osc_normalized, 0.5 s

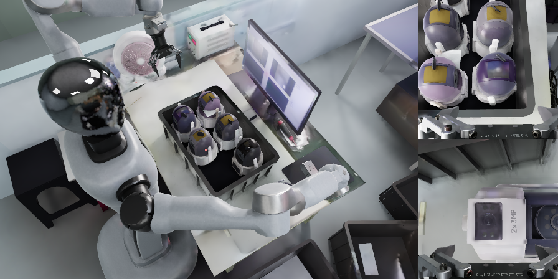R 507 -312 165, -27 24 -93, 96 0 -28, 102. L 334 342 408, 2 -37 -93, -100 -5 0, 101. Camera 32 -534 1346, 26 45 -85, 87 -49 0

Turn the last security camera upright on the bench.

[-0.028, 0.036, -0.130, -0.006, 0.014, -0.001, -1.00, 0.000, 0.000, 0.000, 0.000, 0.000, 0.000, -1.00]
